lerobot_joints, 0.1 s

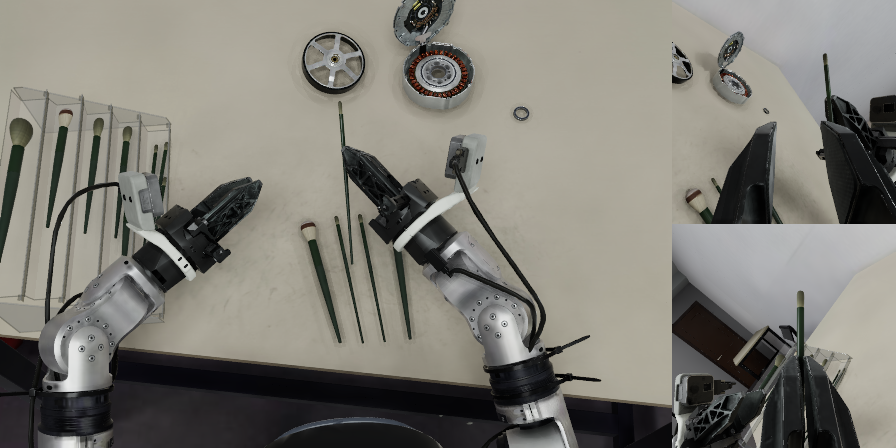R joints -29 -13 5 0 73 27 4, 398 -24 189, 77 62 18, 52 -42 -74, 3. L joints -29 34 2 3 -80 46 -15, 376 84 179, 66 -75 4, -56 -47 68, 25. Camera 0 4 849, 44 -1 -90, -7 -100 -2
{"right_j1.pos": -29.0, "right_j2.pos": -13.3, "right_j3.pos": 5.3, "right_j4.pos": 0.5, "right_j5.pos": 73.3, "right_j6.pos": 26.8, "right_j7.pos": 4.4, "right_grip.pos": 4, "left_j1.pos": -29.3, "left_j2.pos": 34.2, "left_j3.pos": 2.2, "left_j4.pos": 3.1, "left_j5.pos": -79.9, "left_j6.pos": 46.1, "left_j7.pos": -15.5, "left_grip.pos": 31}

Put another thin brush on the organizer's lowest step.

{"right_j1.pos": -30.8, "right_j2.pos": -10.5, "right_j3.pos": 4.4, "right_j4.pos": 3.9, "right_j5.pos": 74.1, "right_j6.pos": 23.6, "right_j7.pos": 10.2, "right_grip.pos": 0, "left_j1.pos": -28.0, "left_j2.pos": 30.1, "left_j3.pos": 2.5, "left_j4.pos": 3.2, "left_j5.pos": -80.1, "left_j6.pos": 43.4, "left_j7.pos": -20.4, "left_grip.pos": 32}
